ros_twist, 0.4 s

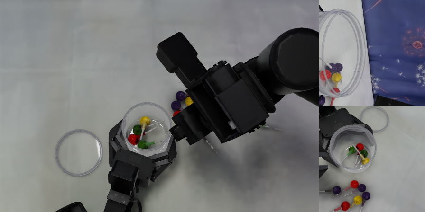R 324 -41 152, 2 29 -96, 56 -80 -23, 14. L 358 18 51, 91 -37 -18, -37 -93 0, 99. Camera 157 8 862, 29 -1 -96, -5 -100 0

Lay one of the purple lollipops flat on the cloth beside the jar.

right_twist: {linear: {x: -0.030, y: -0.107, z: -0.083}, angular: {x: -0.12, y: -0.25, z: 0.04}}
right_gripper: {position: 0.015}
left_twist: {linear: {x: 0.000, y: 0.000, z: 0.000}, angular: {x: 0.00, y: 0.00, z: 0.00}}
left_gripper: {position: 0.079}
